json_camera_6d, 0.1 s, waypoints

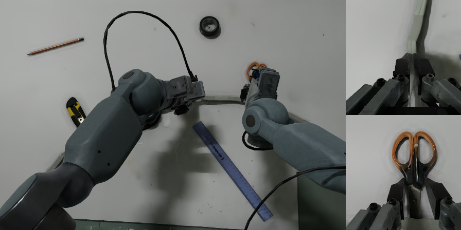R 231 -79 1256, 10 -30 95, 98 19 -5, 27. L 59 -46 1234, 44 0 90, 22 97 -11, 7. Camera 1198, 0 -29 -96
{"right": {"position": [0.231, -0.079, 1.256], "rotation": [0.163, -0.937, -0.310, 0.981, 0.187, -0.049], "gripper": 0.027}, "left": {"position": [0.059, -0.046, 1.234], "rotation": [0.868, -0.247, -0.431, 0.221, 0.969, -0.109], "gripper": 0.007}}

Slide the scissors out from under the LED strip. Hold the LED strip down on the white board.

{"right": {"position": [0.231, -0.079, 1.256], "rotation": [0.163, -0.937, -0.310, 0.981, 0.187, -0.049], "gripper": 0.003}, "left": {"position": [0.058, -0.046, 1.234], "rotation": [0.869, -0.242, -0.431, 0.217, 0.970, -0.106], "gripper": 0.000}}
